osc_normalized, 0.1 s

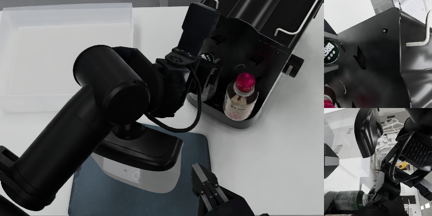R 313 -45 173, 88 46 -9, 45 -89 -10, 0. L 548 -69 177, 65 -36 -67, -49 -87 0, 40. Camera 130 -9 843, 42 4 -90, 0 -100 -4

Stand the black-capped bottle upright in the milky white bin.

[0.000, 0.000, 0.000, 0.000, 0.000, 0.000, 1.00, -0.012, 0.014, 0.040, 0.001, 0.003, 0.000, 1.00]
